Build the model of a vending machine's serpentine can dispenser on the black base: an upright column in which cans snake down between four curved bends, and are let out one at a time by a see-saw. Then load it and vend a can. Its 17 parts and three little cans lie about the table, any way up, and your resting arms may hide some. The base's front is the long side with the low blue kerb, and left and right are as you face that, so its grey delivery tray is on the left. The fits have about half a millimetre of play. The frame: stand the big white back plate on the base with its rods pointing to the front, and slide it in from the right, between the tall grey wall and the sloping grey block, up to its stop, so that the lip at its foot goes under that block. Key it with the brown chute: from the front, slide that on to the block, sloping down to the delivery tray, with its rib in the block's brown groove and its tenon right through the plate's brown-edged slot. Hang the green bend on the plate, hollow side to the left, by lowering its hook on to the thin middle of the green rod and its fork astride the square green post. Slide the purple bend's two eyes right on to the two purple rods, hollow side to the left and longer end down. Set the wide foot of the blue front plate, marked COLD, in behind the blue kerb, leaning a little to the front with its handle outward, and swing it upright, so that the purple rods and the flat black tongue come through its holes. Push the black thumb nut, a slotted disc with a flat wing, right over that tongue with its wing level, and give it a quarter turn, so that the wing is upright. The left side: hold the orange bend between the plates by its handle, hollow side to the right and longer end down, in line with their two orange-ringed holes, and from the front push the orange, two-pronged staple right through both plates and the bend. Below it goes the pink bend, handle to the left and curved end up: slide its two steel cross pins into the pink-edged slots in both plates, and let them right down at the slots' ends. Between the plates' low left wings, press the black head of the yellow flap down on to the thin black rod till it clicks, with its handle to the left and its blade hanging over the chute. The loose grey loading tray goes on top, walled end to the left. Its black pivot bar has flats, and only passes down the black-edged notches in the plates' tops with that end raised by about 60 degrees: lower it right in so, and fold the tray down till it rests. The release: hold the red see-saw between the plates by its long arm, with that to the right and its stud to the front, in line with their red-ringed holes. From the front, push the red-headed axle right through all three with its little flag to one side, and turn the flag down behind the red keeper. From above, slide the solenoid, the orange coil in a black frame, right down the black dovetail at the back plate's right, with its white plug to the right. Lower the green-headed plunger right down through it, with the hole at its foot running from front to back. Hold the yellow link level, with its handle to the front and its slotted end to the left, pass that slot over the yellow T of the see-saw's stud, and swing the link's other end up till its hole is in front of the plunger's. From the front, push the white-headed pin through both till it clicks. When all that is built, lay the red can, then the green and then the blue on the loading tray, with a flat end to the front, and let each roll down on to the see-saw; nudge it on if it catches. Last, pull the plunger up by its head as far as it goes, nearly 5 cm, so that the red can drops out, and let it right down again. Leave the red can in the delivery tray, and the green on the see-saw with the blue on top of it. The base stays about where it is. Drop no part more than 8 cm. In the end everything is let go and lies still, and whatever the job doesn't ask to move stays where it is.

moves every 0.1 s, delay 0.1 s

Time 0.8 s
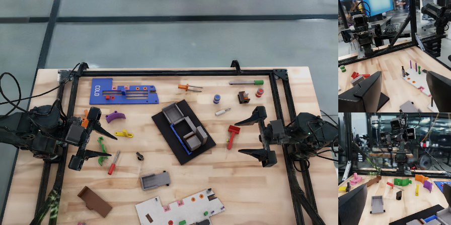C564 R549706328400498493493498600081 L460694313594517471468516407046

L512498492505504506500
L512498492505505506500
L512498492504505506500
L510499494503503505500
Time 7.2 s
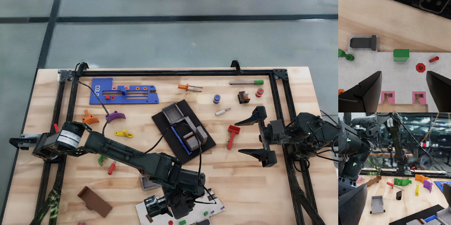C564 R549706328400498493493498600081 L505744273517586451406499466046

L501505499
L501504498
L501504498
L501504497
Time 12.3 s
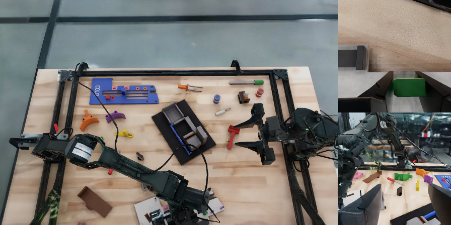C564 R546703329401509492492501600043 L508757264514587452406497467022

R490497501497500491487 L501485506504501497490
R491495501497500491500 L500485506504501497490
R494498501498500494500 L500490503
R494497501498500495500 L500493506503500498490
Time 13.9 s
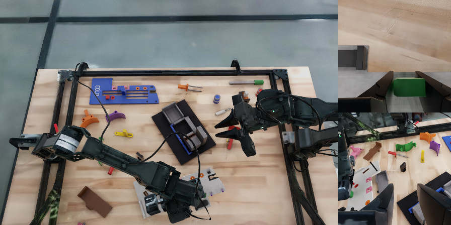C564 R533701331412547489498518598024 L506746281525595481405519474022

R490501502497501493500 L498495515508501497490
R491500502497501494500 L498495512507501498490
R492501502497501494500 L498495512507501498490
R491502503497501493500 L499494513508501498490
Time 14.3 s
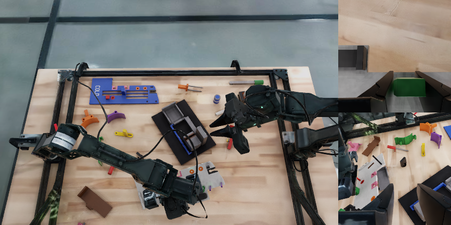C564 R529701332417554488501522598024 L505744287527596490405524478022

R490503503496501493500 L498495515508501498490
R490502503496501493500 L498495515508501498490
R491502503497501494500 L498495513507501499490
R491503503497501493500 L498496513507501499490
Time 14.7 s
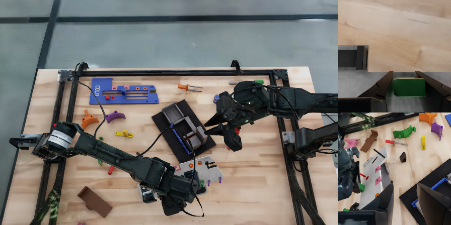C564 R526702333422561487505526596024 L504742292528596500406528482022

R491504503497501493500 L497496514508501499490
R490504503496501493500 L497496515509501499490
R490504504496501493500 L498496515509501499490
R492503503497501494500 L498497513507501499490
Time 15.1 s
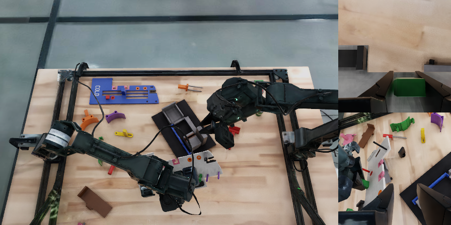C564 R522703334428568485509530595024 L503741298529595510406530487022

R492504503497501494500 L498497514507501499490
R491505504496502494500 L497498514508501500490
R491506504496502493500 L497498515509501500490
R491506504496502493500 L497498515508501500490
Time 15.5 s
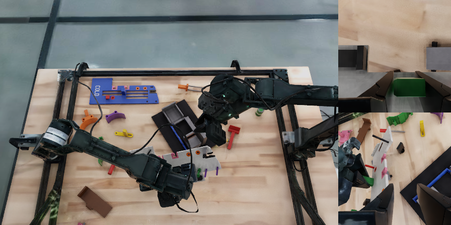C564 R519705335434573483513534593024 L502740304530594519405532492022

R492504503497501494500 L498498513507501500490
R492506503497501494500 L497497513507501501490
R492507504496502494500 L497497514508501501490
R492508504496502493500 L496498516509501501490
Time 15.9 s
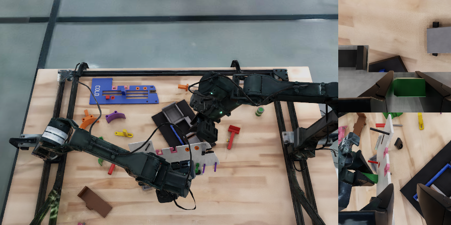C564 R516707337440578481518536591024 L501739309529592528405531497022

R492507504496502493500 L497498515509501500490
R493505504497501494500 L497498512507500500490
R494506502498501497500 L497498510506500501490
R495506500 L497498511506501501490
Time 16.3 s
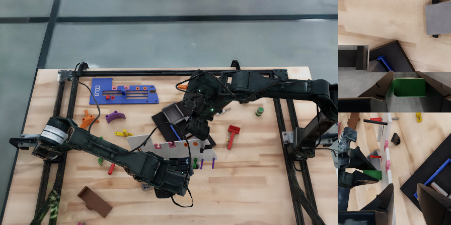C564 R513710338447582478524539589024 L499739315528588537405530501022

R496507499499500499500 L497498511506501501490
R496506499 L498498510506501501490
R496506499 L499498509505500501490
R497505499500501499500 L498498508505500501490
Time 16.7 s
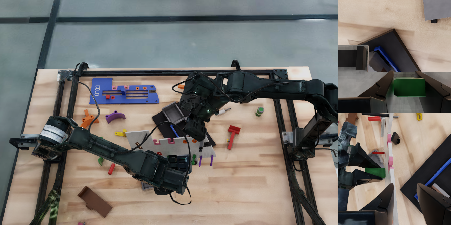C564 R511712338448582478524539589024 L498738319527586544404528504022

R497504500 L498499507505501500490
R498503500 L499499505503501500490
R499502500 L499500504503500501490
L500499504503500501490
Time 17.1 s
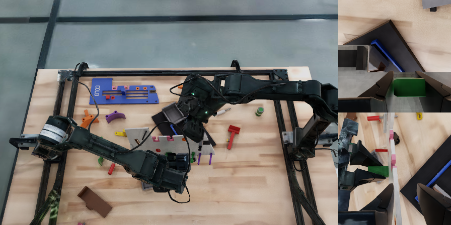C564 R510714338448583478525539589024 L497738322526584548404526507022

L500500505503500501490
L500500505503500500490
L499500505503500500490
L498501505503501501490
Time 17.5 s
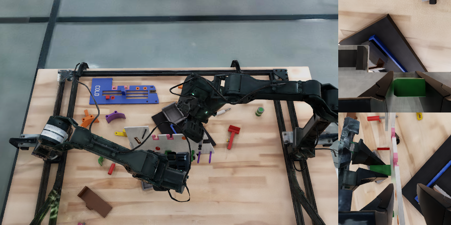C564 R510714338448583478525539589024 L497738324525582551403525507022

L499500505503501501490
L499500506504500501490
L499500505504500501490
L499500505503500501490
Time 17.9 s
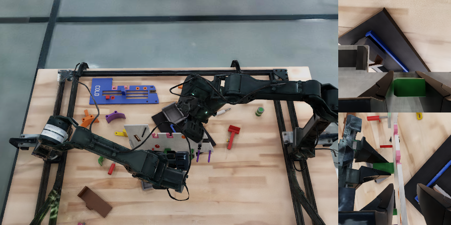C564 R510714338448583478525539588024 L496738326524580554403523509022

L499500505503500501490
L499500503
hold
hold
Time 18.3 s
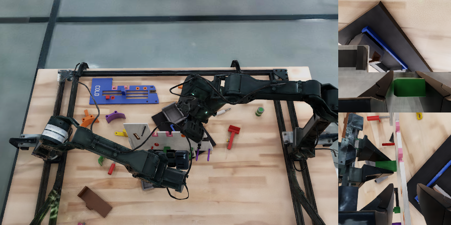C564 R510714338448583478525539588024 L496738327523579557403522509022

hold
R495507499499499500500
R490514497499498501500
R490516497500498501500
R493512497500498501500
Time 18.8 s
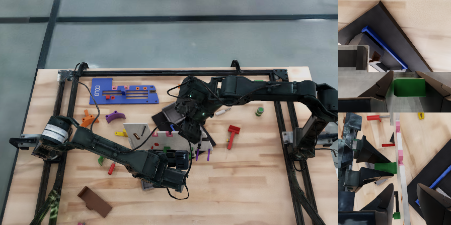C564 R508717337448582477524540588024 L496738327523579557403522509022

R494510498
R495509499500499501500
R496507499
R497504499
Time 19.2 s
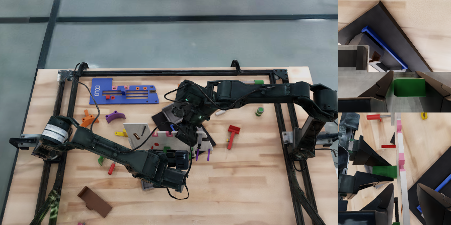C564 R505721336447581476522540589024 L496738327523579557403522510022

R497503499500499501500
R497504499
R497505499
R497504499
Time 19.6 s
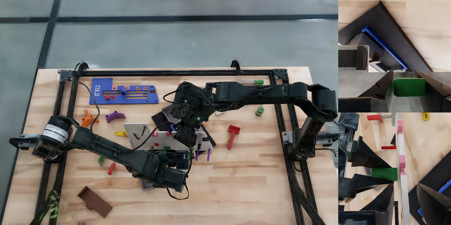C564 R504723336447581476521541589024 L496738327523579557403522510022

R498504499500499500500
R499503500500499500475
R500501500500499500475
R500501499500499500487
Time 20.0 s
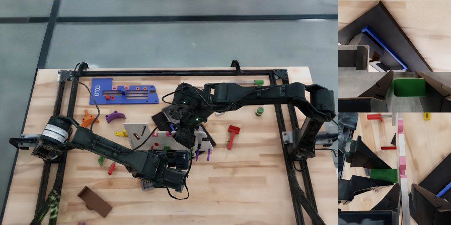C564 R503724336447581475520541589009 L496738327523579557403522509022

R500501500500500500495
R500500501500500500494
R500501500500500500494
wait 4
L500500500500501500515
L500499500500500500515
L500499500500500500513
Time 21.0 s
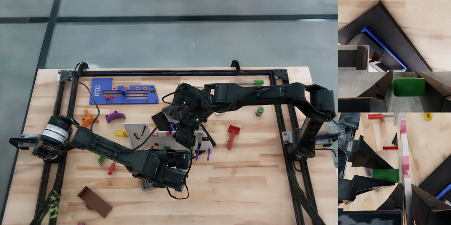C564 R503724336447581475520541589006 L496738327524579557403522510028

R499498500
R499497499 L500502501
hold
hold
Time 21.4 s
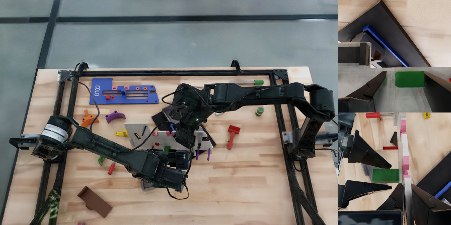C564 R504724336447581475520541589006 L496738327524578557403522510035

L498495495
L495489491
L494483487
L493479485
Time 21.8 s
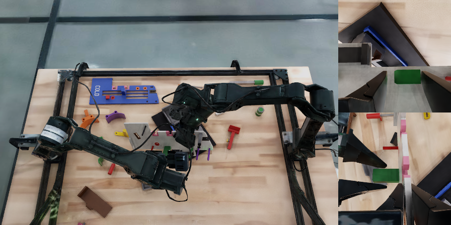C564 R503724336447581475520541589006 L495735325523579557403521510035

L493478484
L492478484
L495486491
L498495497
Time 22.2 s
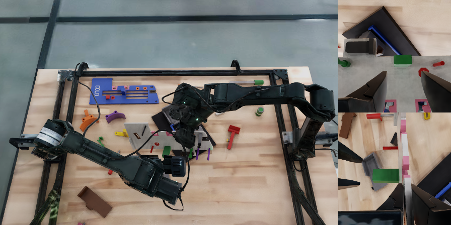C564 R503724336447581475520541589006 L492727319524579557403522510035

hold
hold
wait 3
R503500495497501498494 L498498499500503502495
R505499489493501497494 L495496498500507503495
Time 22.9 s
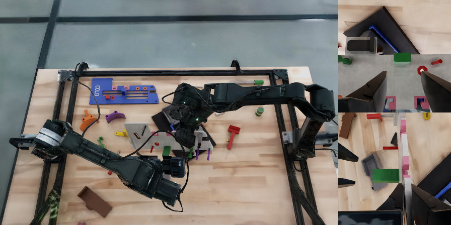C564 R504724336447581475520541589006 L492727319524579557403522510035

R506499485491502496494 L493495498501509504500
R506498486491502496494 L494495497501509504500
R507498486492502496494 L494495498501508504500
R507498486492502496494 L494495497501509504500
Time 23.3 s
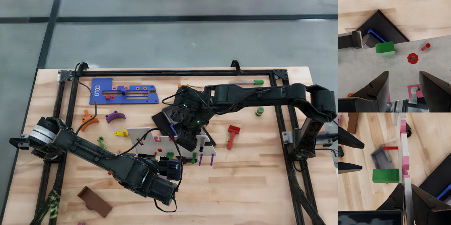C564 R506724330451581467525549583006 L489725318526579555404516522031

R507498487492503495494 L493496497501509504500
R507498487492502495494 L494496497501508504500
R507498487492502495494 L494496497501508504500
R507496487491502496494 L493496497501509504500
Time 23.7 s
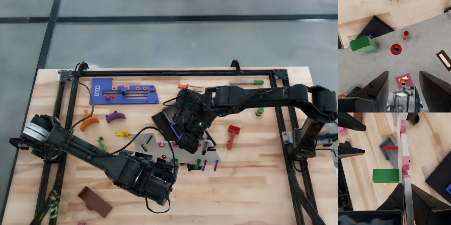C564 R509723325454580460531556577006 L487723317528580553406511533031

R507496486491502495494 L493496497501510504500
R506497488492502495494 L494496497501509504500
R506497488493503495494 L495496497501509504500
R507496487492503494494 L495496496500509504500
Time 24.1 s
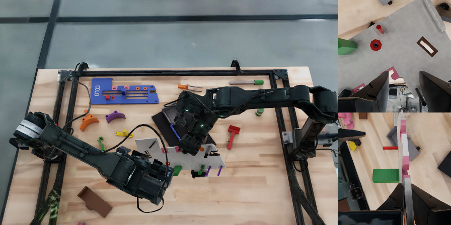C564 R512721319458578453537562569006 L485722315530581550411505545031

R508496487492503494494 L494496496500509504500
R507497489493502495494 L495497496500508503500
R506497489493502495494 L496496495500509503500
R507496488492503494494 L497495494500510503500
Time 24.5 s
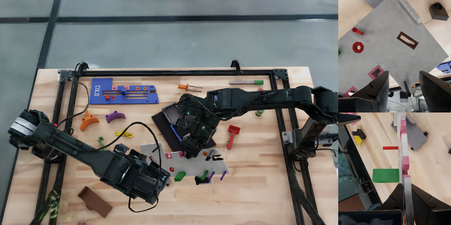C564 R515719314462576447545565561006 L483720314531583547417501555031

R507495487491503493494 L497494493499511503500
R505496491493502495494 L498496495499508502500
R505495490493502494494 L498496494499508502500
R506495489492503493494 L499494493499510503500
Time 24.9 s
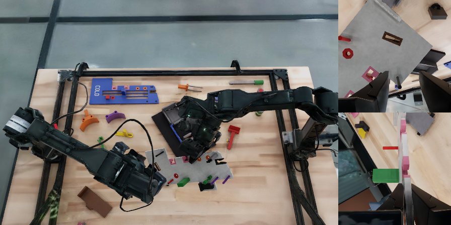C564 R517717310466573441552567552006 L482719311534585541425498566031

R506494488491504492494 L499493490498512503500
R504497492494502495494 L499495494499508502500
R505494490493503493494 L500493491497510502500
R506491486490504490494 L502489486496514503500
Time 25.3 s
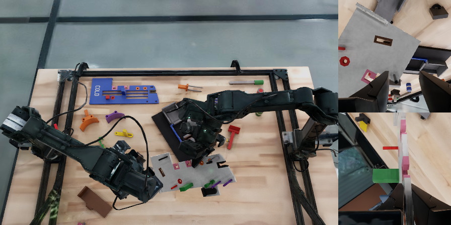C564 R519715306469569435560567543006 L482717308536587535434497575031

R506490485489505489494 L503488484496515502500
R504492489491504490494 L503490486496513501500
R502494491492503492494 L502490488496511501500
R502495493494502494494 L502492491497508501500
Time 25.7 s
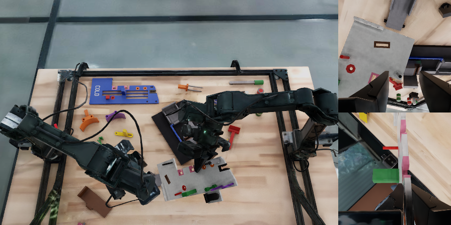C564 R521711300474564428572563530006 L483713302539589523449500586031

R501496494495502495494 L502492491497507500500
R501495494494503494494 L503491490497508500500
R501494493493503492494 L503490489496509500500
R501494493494503493494 L503490489496509499500
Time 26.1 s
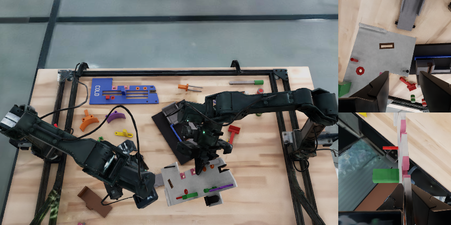C564 R522709298476561424578559523006 L484710298540590514459504591031

R499494494495503494494 L503490490497508499500
R499494495495503494494 L504489489497508499500
R498494495494503493494 L504489489496508499500
R498495495494503493494 L504490489496508499500
